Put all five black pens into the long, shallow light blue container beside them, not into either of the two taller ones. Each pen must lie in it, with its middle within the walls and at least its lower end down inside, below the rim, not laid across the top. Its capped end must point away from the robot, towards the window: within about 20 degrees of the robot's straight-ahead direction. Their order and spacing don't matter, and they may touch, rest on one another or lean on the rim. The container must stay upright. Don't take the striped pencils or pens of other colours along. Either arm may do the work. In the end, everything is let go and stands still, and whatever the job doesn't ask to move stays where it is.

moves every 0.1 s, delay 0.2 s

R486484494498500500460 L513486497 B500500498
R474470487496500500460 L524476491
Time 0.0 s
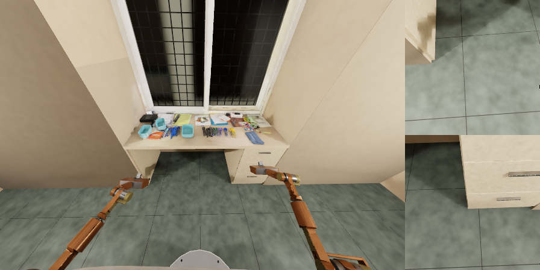C539 R610692386501570571600500499084e613649250 L387708368501574567600503495084e380649234 E500538

R468463486497500500460 L530472490
R469464486496500499474 L529472490e504500497
R468464486496500500489 L529471490e499499500
R468463486496499500500 L528472490
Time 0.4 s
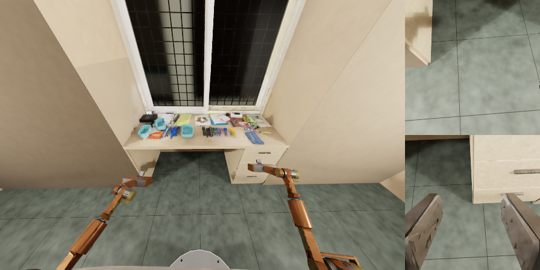C539 R600680381501574567600500498030e607649251 L398696365502574568600502495084e385649232 E500538

R468464486496499500500 L528472491
R468464487496500500500 L529471491e503500507
R468464486496500499500 L529471490e496500510
R468463486497500499500e486494523 L528471491
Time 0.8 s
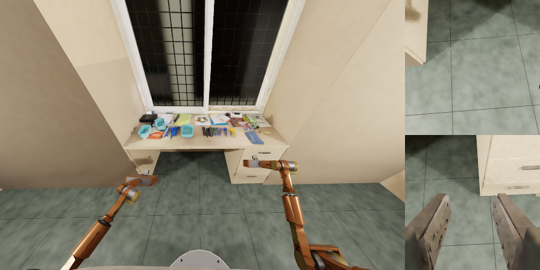C539 R586664375501578563600500498024e597648257 L412684360502574567600502495084e389649232 E500538

R468463486497500500500e489493527 L528471492
R469463487496499500500 L529471492e504501519
R468463487496499500500 L530470492e498500524
R467463487496499500500 L527470492
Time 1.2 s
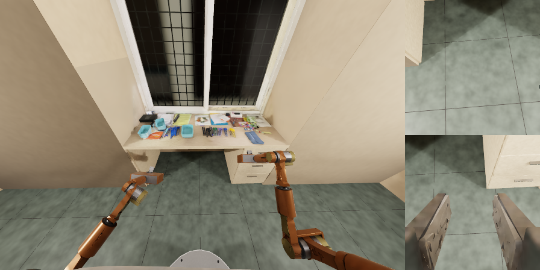C539 R572648369501581558600500498024e589645267 L425671357502574567600502495084e393650237 E500538

R468463487496500499500e485483537 L529470493
R468462487497500499500e489481539 L530470492e512498529
R469462488497499499500 L530470493e507497536
R469463488496500500500 L527469494
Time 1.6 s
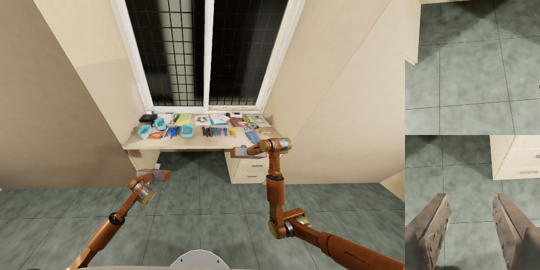C539 R558632363501585553600501498024e579638280 L439658353502574567600502495084e398650245 E500538

R482479493 L515482497
R495494499e503496509 L503496500e500499508
Re509501505 L496502500e494500505
R502502501 L496502500
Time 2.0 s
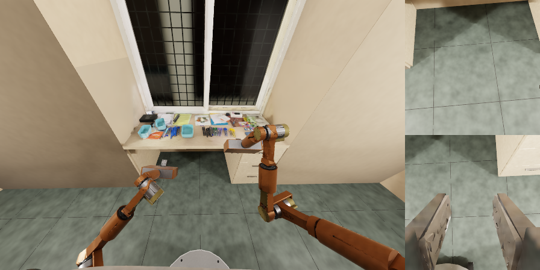C539 R548620359500587550600501498024e571631290 L449647351503574567600502494084e403648256 E500538

R502502501 L496502500
R502502500 L496502500
L498501500
hold
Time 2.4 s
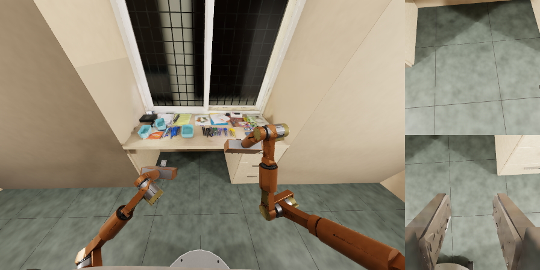C539 R548620359500587550600501498024e573631291 L449648350502574567600502494084e402648256 E500538

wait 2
B505502500
B509504500
B513507500
B516508500
B517509500
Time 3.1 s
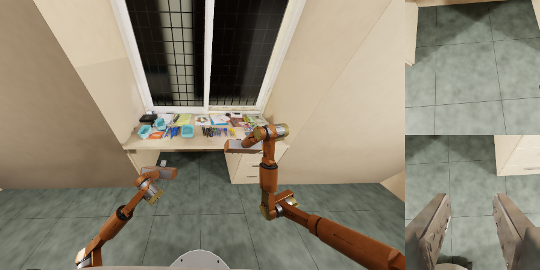C539 R548620360500587550600501498024e573631292 L448648350502574567600502495084e401648257 E500538

B518509500
B518509500
B518509500
B517509500
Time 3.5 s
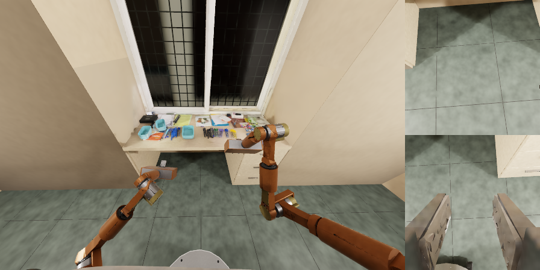C539 R548623359501587550600501497024e572633291 L448651351503574567600502493084e400651258 E500538

B517510500
B517510500
B517510500
B517509500
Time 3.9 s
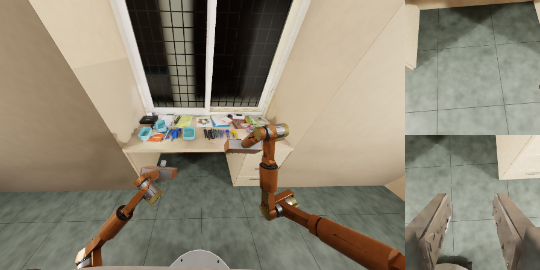C540 R547620357500587550600501498024e572630289 L447648347502574567600502495084e400648253 E500538

B517509500
B517509500
B518509500
B518509500
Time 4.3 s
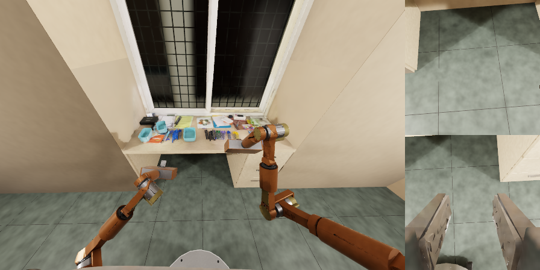C539 R550622359500587550600501498024e575633291 L450650349502574567600502495084e404650255 E500538

B518509500
B517509500
B517509500
B517509500
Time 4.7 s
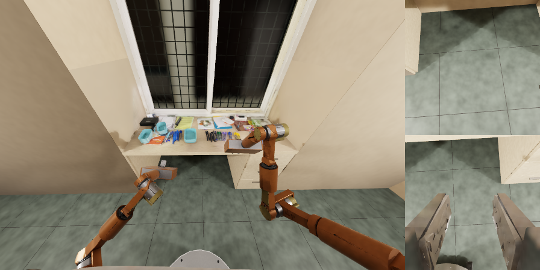C539 R549621362501587550600501498024e574631294 L449648353502574567600502495084e402649259 E500538

B517509500
B517509500
B517509500
B517509500
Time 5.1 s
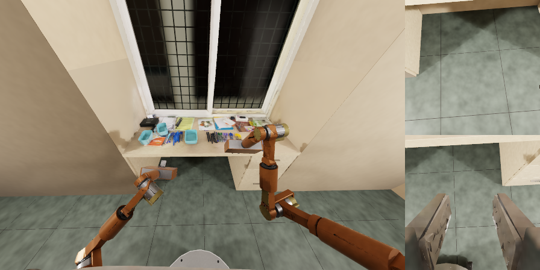C539 R549622363501587550600501496024e573633294 L449650355503574567600502493084e401650262 E500538

B518509500
B518510500
B518510500
B518510500
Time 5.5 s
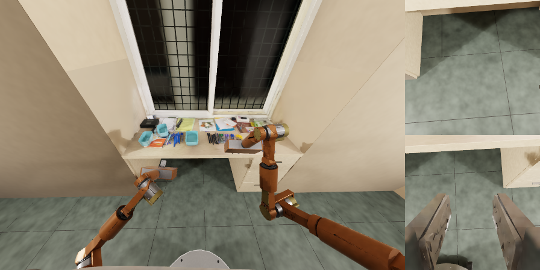C539 R547620362501587550600501497024e572631293 L447648353502574567600502494084e400648259 E500538

B517509500
B517509500
B517509500
B517509500
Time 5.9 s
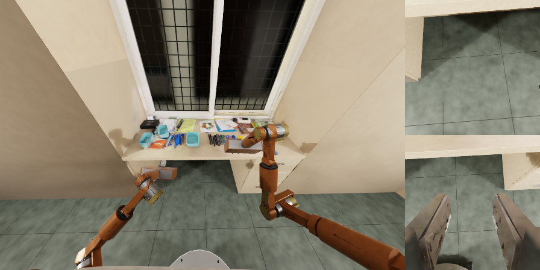C539 R553623362500587550600501498024e578633294 L453651352502574567600502495084e406651258 E500538

B517509500
B517509500
B517509500
B517509500
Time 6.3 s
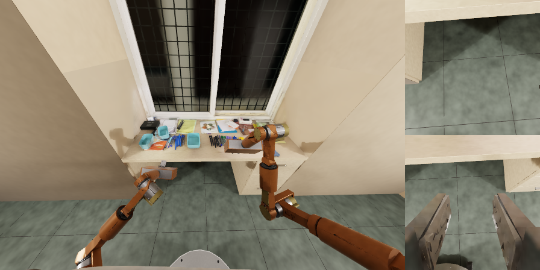C539 R551622362500587550600501498024e575632294 L451650353502574567600502495084e404650259 E500538

B518509500
B518509500
B518509500
B517509500
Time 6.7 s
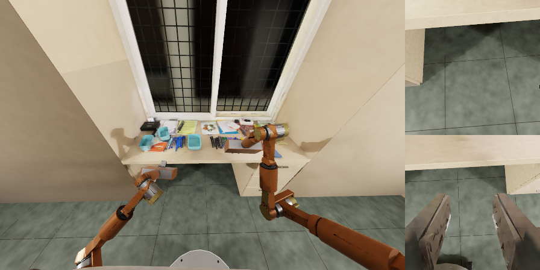C539 R551623360501587550600501497024e576633292 L451650351502574567600502494084e404651257 E500538

B517509500
B517509500
B517509500
B517510500
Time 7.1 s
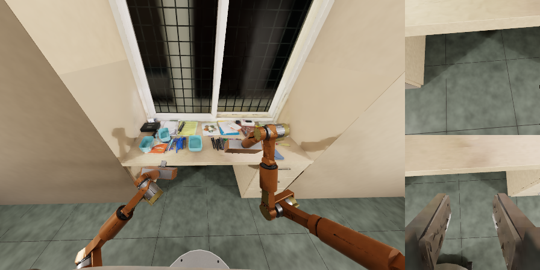C540 R551624366500587550600501498024e576634298 L451651356502574567600502495084e404652262 E500538

B517510500
B517510500
B518509500
B518509500
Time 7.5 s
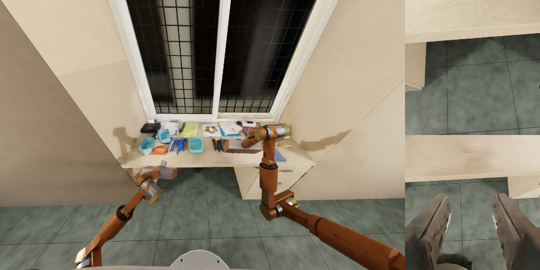C539 R549621362500587550600501498024e574632294 L449649352501574567600502495084e403650258 E500538

B518509500
B517509500
B517509500
B517509500
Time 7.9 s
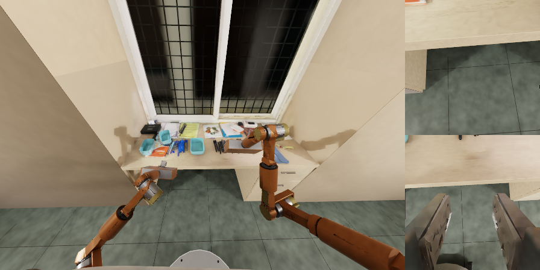C540 R549622362499587550600501501024e576633294 L449650350500574567600502497084e405650255 E500538

B517509500
B517509500
B517509500
B517509500
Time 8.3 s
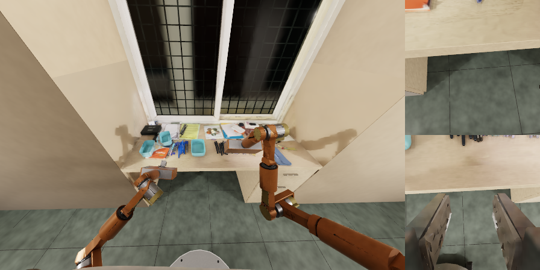C539 R554620360500587550600501498024e579631291 L454648350502574567600502495084e407649256 E500538

B518509500
B518509500
B518509500
B517510500
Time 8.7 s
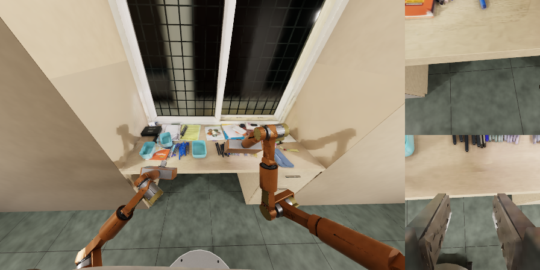C539 R550620365500587550600501498024e575630297 L450647355502574567600502495084e404648261 E500538

B517510500
B517510500
B517509500
B517509500
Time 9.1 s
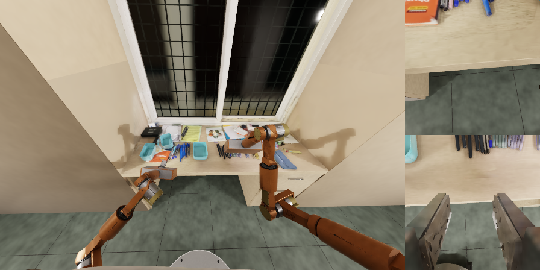C540 R552624361501587550600501496024e576635293 L452652353503574567600502493084e403653260 E500538

B517509500
B517509500
B518509500
B518509500
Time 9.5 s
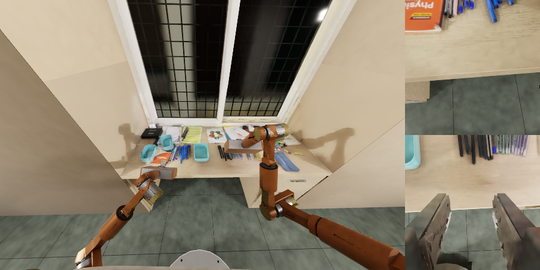C539 R549622361500587550600501498024e574632293 L449650351502574567600502495084e403650257 E500538

B518509500
B517509500
B517509500
B517509500
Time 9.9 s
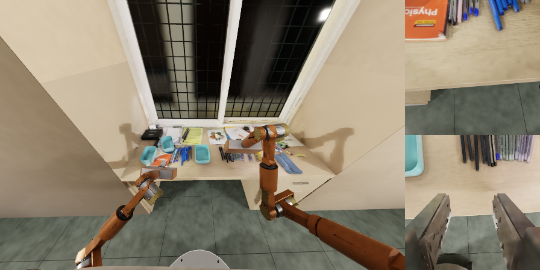C539 R551622360500587550600501498024e576633292 L451650351502574567600502495084e404651256 E500538

B517509500
B517509500
B517509500
B518509500
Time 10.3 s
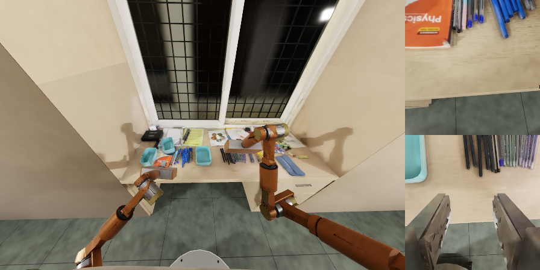C539 R551623363501587550600501497024e576633294 L451650354502574567600502494084e404651260 E500538

B518509500
B518510500
B517510500
B517510500
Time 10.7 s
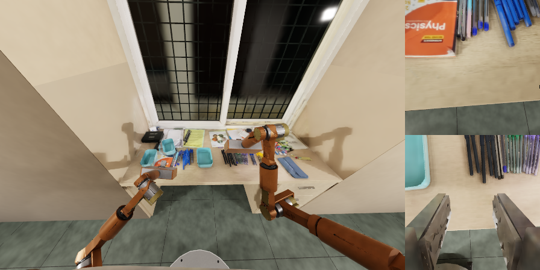C539 R549622361501587550600501497024e573632292 L449649352502574567600502494084e402650258 E500538

B517509500
B517509500
B518509500
B517509500
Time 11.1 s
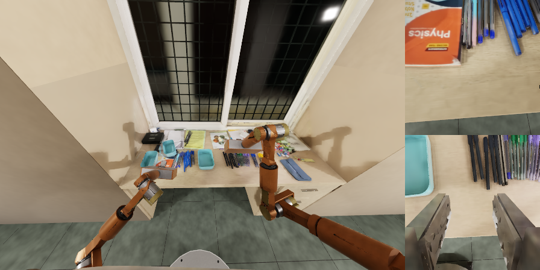C538 R549620361500587550600501498024e573630293 L449648351502574567600502495084e402648258 E500538

B518509500
B517509500
B517509500
B517509500
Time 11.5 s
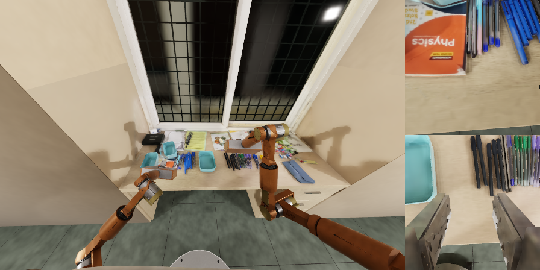C539 R547622364501587550600501498024e572633296 L447650355502574567600502494084e400650261 E500538

B517509500
B518509500
B518509500
B518509500
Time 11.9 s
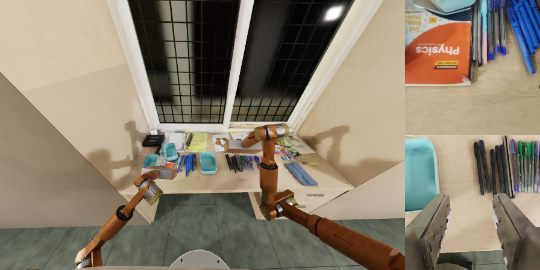C539 R549623361501587550600501497024e574633293 L449651353502574567600502494084e402651260 E500538

B517510500
B517510500
B517510500
B517509500
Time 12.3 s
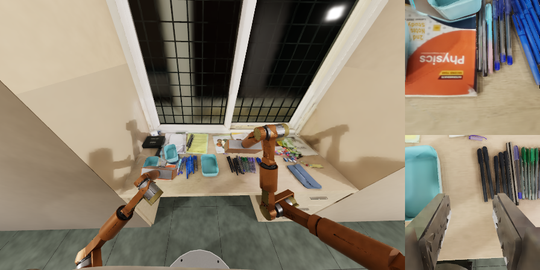C539 R549618363501587550600501498024e573628295 L449646354502574567600502495084e402646260 E500538

B518509500
B517509500
B517509500
B517509500
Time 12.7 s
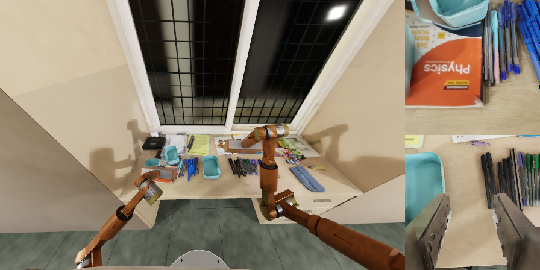C539 R548619361500587550600501499024e573629294 L448646351501574567600502496084e402647256 E500538

B517509500
B518509500
B518509500
B518509500
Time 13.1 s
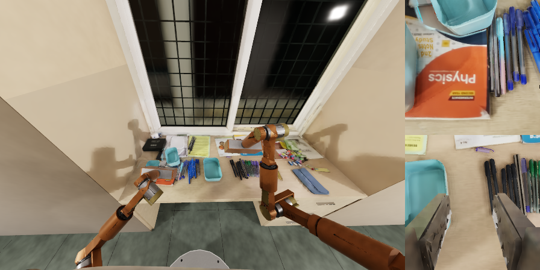C539 R548623361501587550600501498024e572634293 L448651352502574567600502494084e401651258 E500538

B517509500
B517509500
B517509500
B513507500
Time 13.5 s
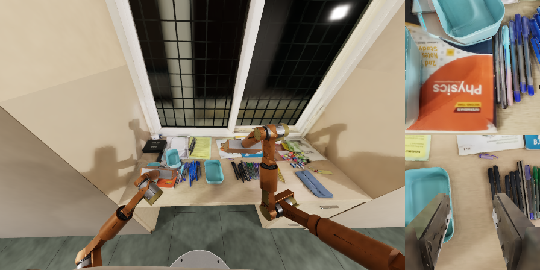C539 R546619363501587550600501497024e571630294 L446647354502574567600502494084e399647260 E500538

B509505500
B505503500
hold
hold
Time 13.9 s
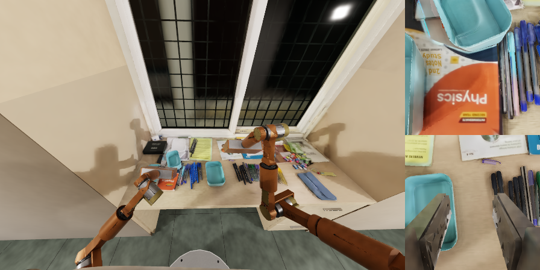C539 R550623360500587550600501498024e575634292 L450651350501574567600502495084e404651255 E500538

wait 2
R500509506500498499500e508503499
R503536519498495497500e528511497
R509570528495493496500e551518493
R519597525492493497500e566520488
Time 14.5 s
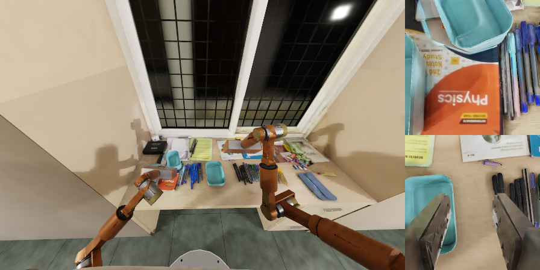C539 R549625363500587550600500501024e578633292 L449649351502574567600502495084e403649257 E500538

R528609514489495500500e570518483
R533599503489498502500e562512483
R527565497492501501500e541506489
R513526498496501500500e516501496
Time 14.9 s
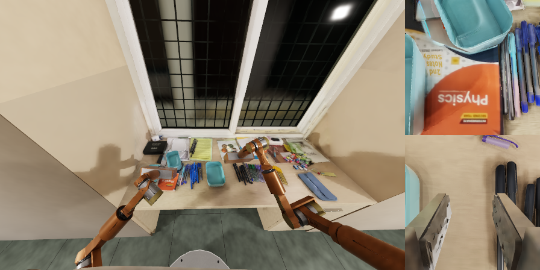C539 R556664371497592539600499510024e601640287 L449649351502574567600502495084e403649257 E500538

R502504500
R500500500
hold
hold
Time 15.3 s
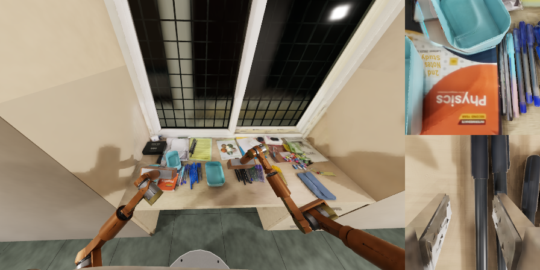C539 R562676371497594534600500508024e610641284 L449649351502574567600502495084e403649257 E500538

R499501500
R498502499500499500500
R497503499
R497503500
R497503500500499500500
R497503500
R498504499500499500500
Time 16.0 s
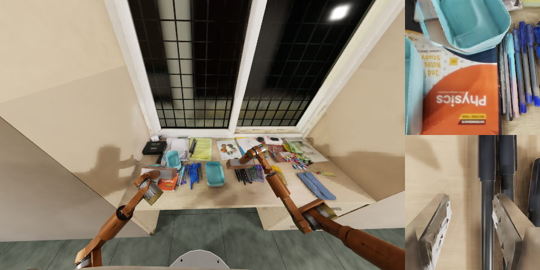C539 R561676371497594534600500510024e610641284 L449649351502574567600502495084e403649257 E500538

R499504499
R500504500
R500504500
R499504500
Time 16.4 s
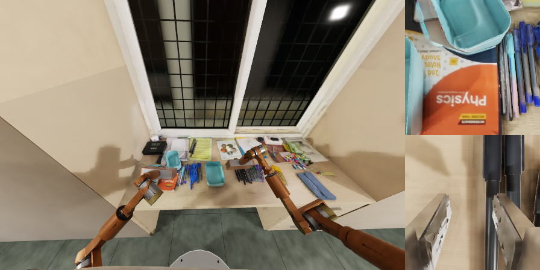C539 R560677371496594534599500511024e610642284 L449649351502574567600502495084e403649257 E500538

R500504500
R500504500
R500505500
R500505500
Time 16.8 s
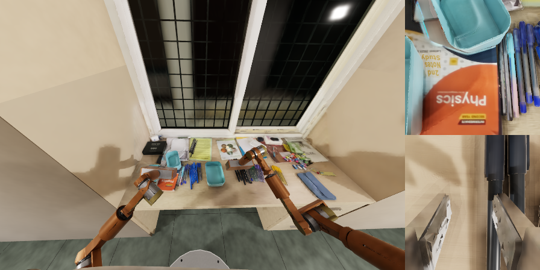C539 R560679371496594534599500511024e610642283 L449649351502574567600502495084e403649257 E500538

R500504500
R500504500
R500500500
R500500500
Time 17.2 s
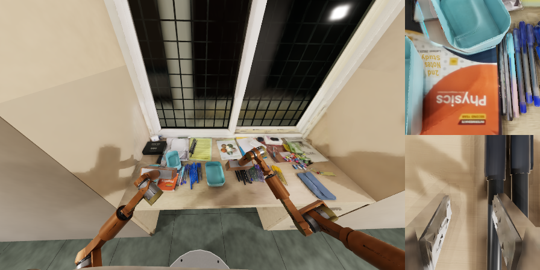C539 R560680371496594535599500511024e610642283 L449649351502574567600502495084e403649257 E500538

R500501500
R500499499
R500498499
hold
R500501500
hold
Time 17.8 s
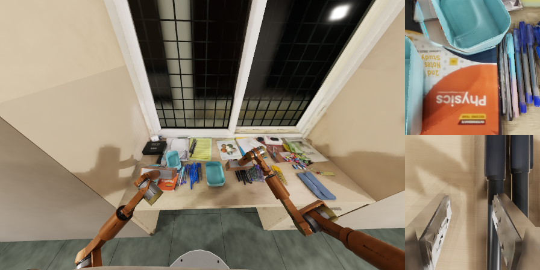C539 R560680371496594534599500511024e610642283 L449649351502574567600502495084e403649257 E500538

R497501499
R493501499
R491500499
R490500498
R494496499
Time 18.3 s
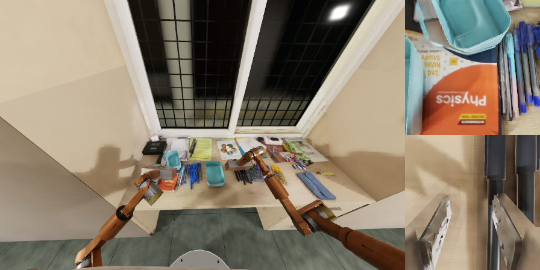C539 R559680371496594535599500511024e609642283 L449649351502574567600502495084e403649257 E500538

R498492500
R508481499
R517472497
R511483499
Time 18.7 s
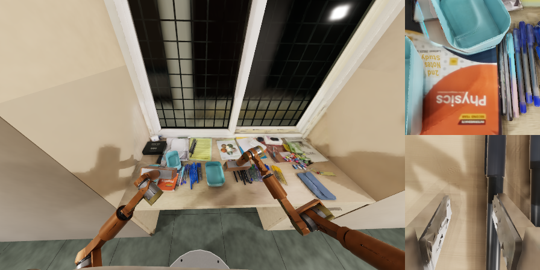C539 R557678369496594533599500511024e608642284 L449649351502574567600502495084e403649257 E500538

R503496500
hold
hold
hold
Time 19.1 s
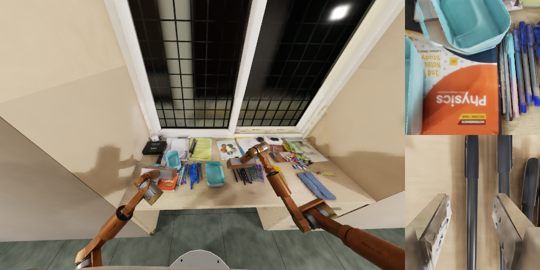C539 R561672369496594534599500511024e610641285 L449649351502574567600502495084e403649257 E500538

R500506500
R500512499
R500515499
R500514499
R500514498
R499509499
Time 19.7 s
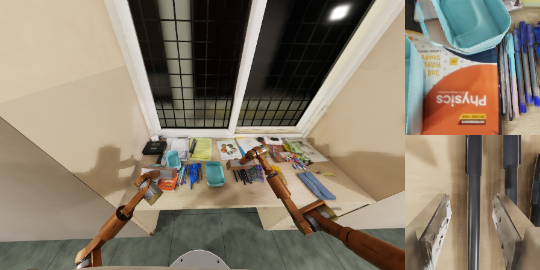C539 R560676369496594534599500511024e610642283 L449649351502574567600502495084e403649257 E500538

R500509499
R500512500
R500510500
R500504500501500500482
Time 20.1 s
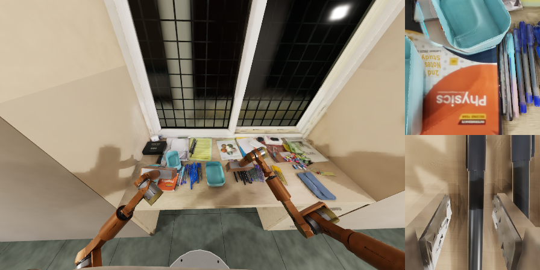C539 R560681369496594534599500511024e610643281 L449649351502574567600502495084e403649257 E500538

R500500500501501500482
hold
hold
hold
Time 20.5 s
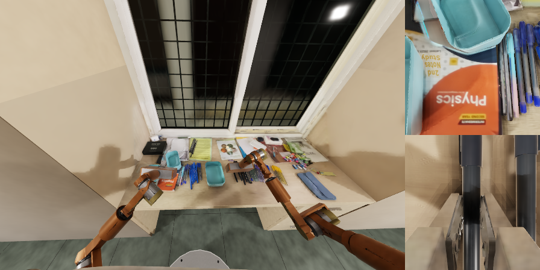C539 R560683369496594535599500511008e610643281 L449649351502574567600502495084e403649257 E500538

hold
R500481500
R500462500
R491455500
R482456497
R487474499
